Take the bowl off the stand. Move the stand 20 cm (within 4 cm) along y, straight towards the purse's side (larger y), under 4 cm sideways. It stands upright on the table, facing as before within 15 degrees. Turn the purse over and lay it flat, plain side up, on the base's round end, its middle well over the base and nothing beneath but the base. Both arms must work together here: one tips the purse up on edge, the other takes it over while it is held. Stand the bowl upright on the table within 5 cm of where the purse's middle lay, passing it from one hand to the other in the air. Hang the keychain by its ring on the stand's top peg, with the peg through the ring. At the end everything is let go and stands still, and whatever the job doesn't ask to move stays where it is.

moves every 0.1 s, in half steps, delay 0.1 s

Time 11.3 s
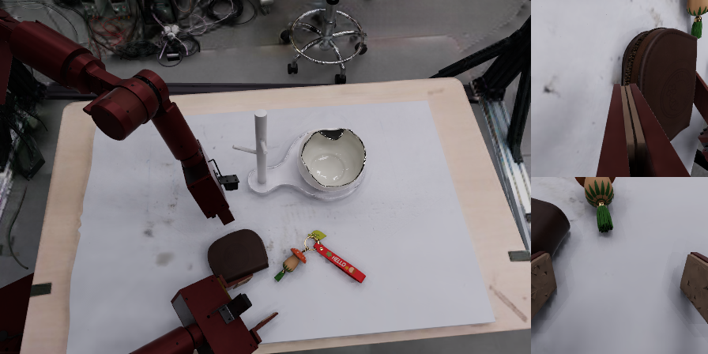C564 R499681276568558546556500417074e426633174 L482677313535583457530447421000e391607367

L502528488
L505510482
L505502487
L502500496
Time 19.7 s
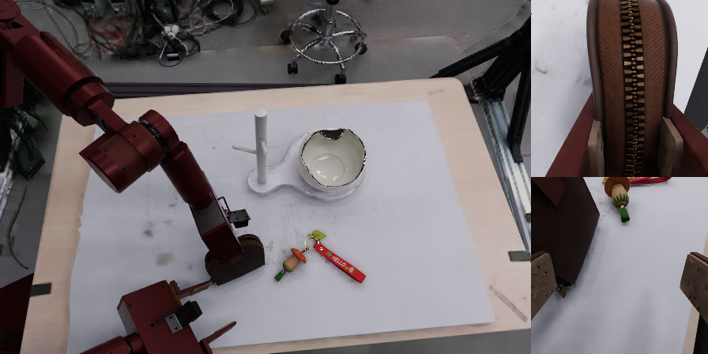C564 R478669272574553541552493415073e407629174 L486670292527592471539462416018e407593354

R447488553486512475500 L491492495522502510490e530460464
R451490558487512473500 L494496499515500506490
R480496550491508479493e519492576 L498498499508500502490
R504502539493506487493e537500558
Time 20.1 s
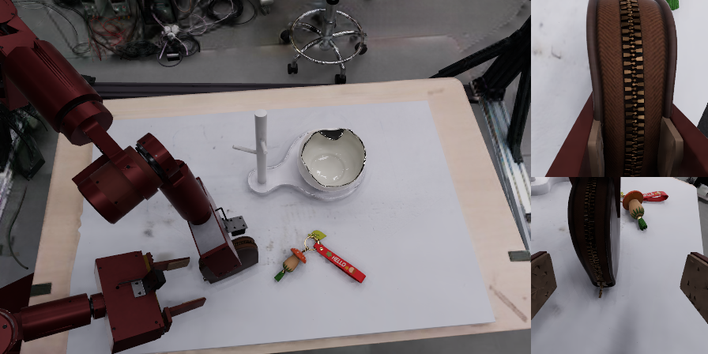C564 R468668283585543530542477412070e401626189 L484669291522596481539474412018e411588348

R530512525497504494488
R542516520499500497489
R539516512501500498491
R529512509500500500493e540508510 Le507488508
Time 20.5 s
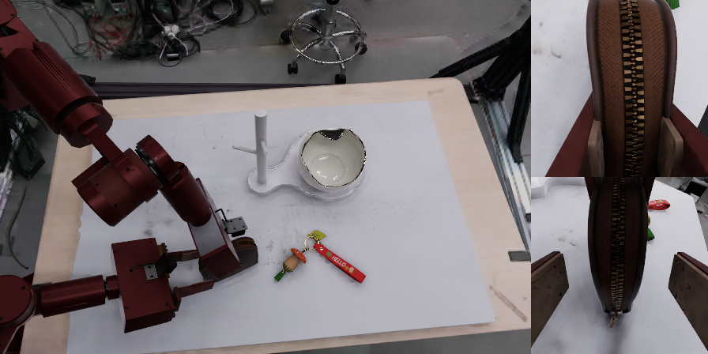C564 R476671287587541527539475412055e408627197 L484669291522596482539474412018e412587347

R516506504500500500460e529506504 Le507488508
R506500501500500500460
R500500500500500500479
R500500500500500500488
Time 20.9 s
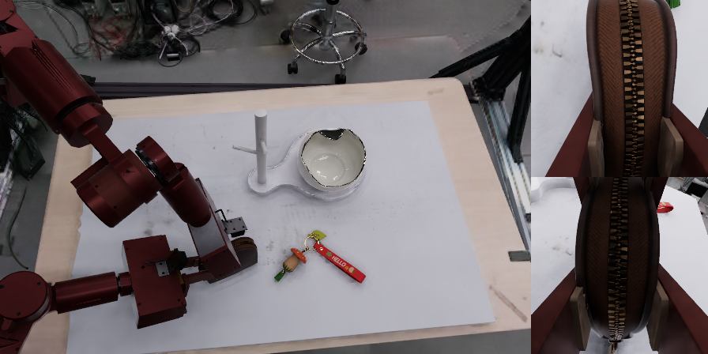C564 R478672288587540528540475412018e412627198 L484669291521596482539475411018e413586347

R500500500500500500491
R500500500500500500491
R500500500500500500491
hold
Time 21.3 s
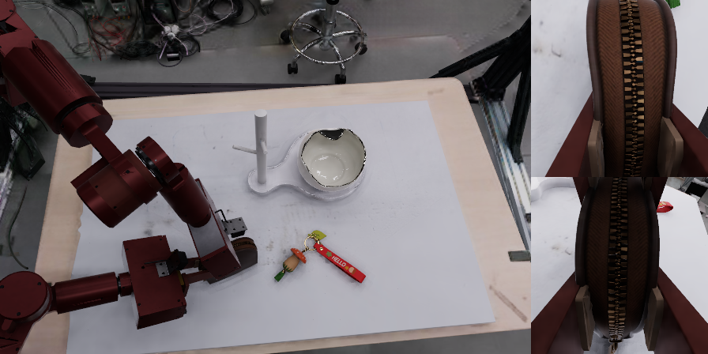C564 R478672288587540528540475412018e412627198 L484669291521596482539475412018e413586347

hold
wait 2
L500500500500500500528
L500500500500500500528
L499500502500500500511
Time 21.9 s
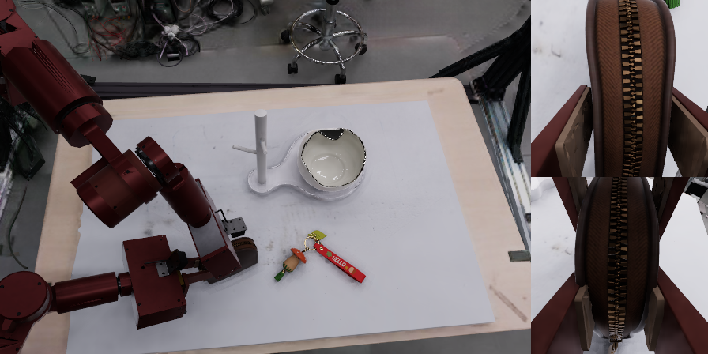C564 R478672288587540528540475412018e412627198 L484669291522596482539475412045e413586347

hold
hold
hold
L496488503
L494478503
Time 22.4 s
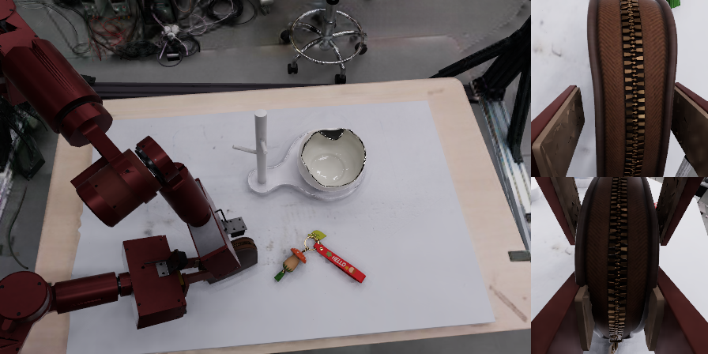C564 R478672288587540528540475412018e412627198 L483669291522596482539474412045e413585349

L490458515500502496506
L488442523501504489506
Re516504500 L490446544504512471500
Re519504499 L488456557507518456500
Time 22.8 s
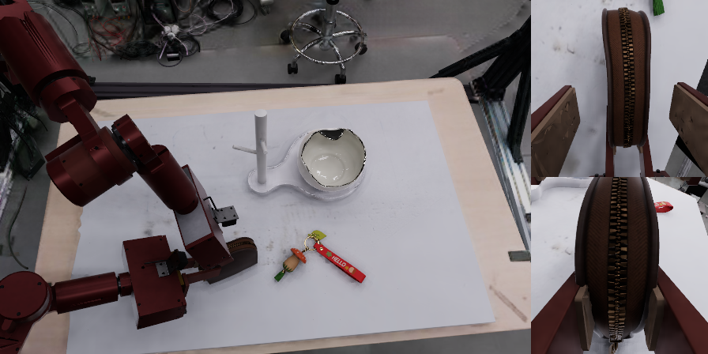C564 R477672288587541528540475412018e412628198 L482657296532593482532472410051e409585362

L490472570509522448500
L493482573510524447500
R498488499 L498500585515524447506
R495478497 L505516593518524446506
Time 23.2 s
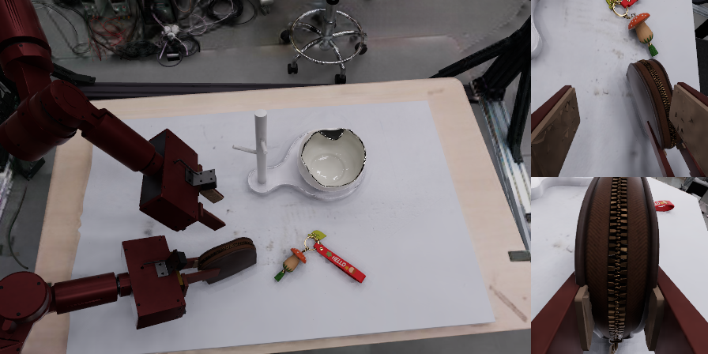C564 R478671288587541528540475412018e413628196 L481653311562576480504472404055e394592382

R497468494509500509490 L508534600521524448500
R501462489517500518490 L511546603525524450500
R511472483530500532490e524516447 L512546592523522458500
R518482483541500542490e537520436 L508544579519520465500
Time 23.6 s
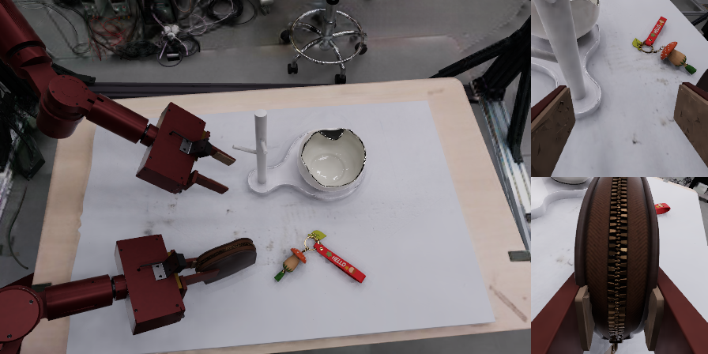C564 R478665285581549533542492409018e414630190 L484661332583552478480491402056e371604390

R525488479545500547490 L504530552512512477500e416568457
R526490480546500550490 L495528527507508488500e441554453
R526490480548500551490 L499510506501504494500
R524488481549500549490 L496506503
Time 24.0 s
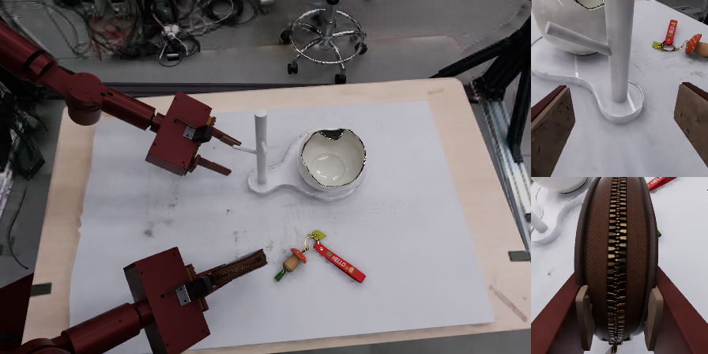C564 R484662281561559552536538415018e423632175 L485665340587543476473500404056e358614385

R524488481548498551490
R525488479548498551490
R526486480546500550490
R524488481546498550490
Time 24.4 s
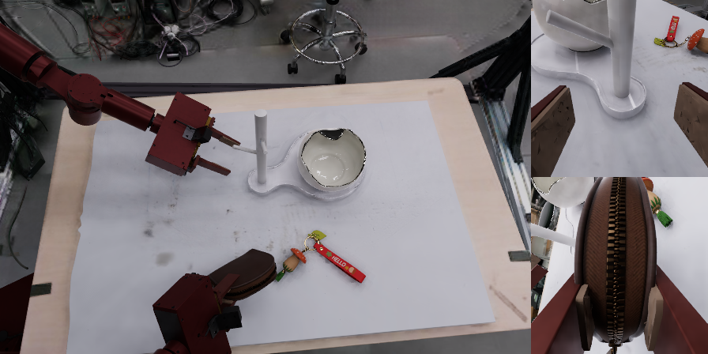C564 R489659277539555573514575436018e435631158 L485665340587543475473500404056e357615385

R523488483543498543490
R520490484537500538490
R510494490523498526490
R505498491512498516490
